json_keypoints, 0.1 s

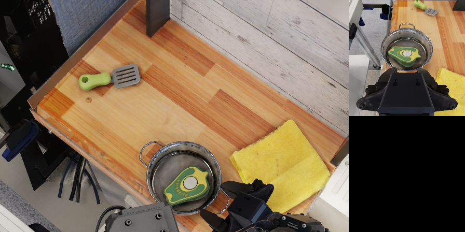R 253 -53 50, -1 72 -69, 100 2 1, 36. Camera 84 -111 768, 29 24 -93, 63 -77 0
{"arm": {"points": [254.0, -139.8, 133.1, 224.8, -53.9, 49.8, 280.6, -52.6, 50.2]}}

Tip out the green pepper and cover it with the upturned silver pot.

{"arm": {"points": [260.1, -126.5, 164.5, 249.9, -51.7, 70.7, 269.8, -50.3, 71.8]}}
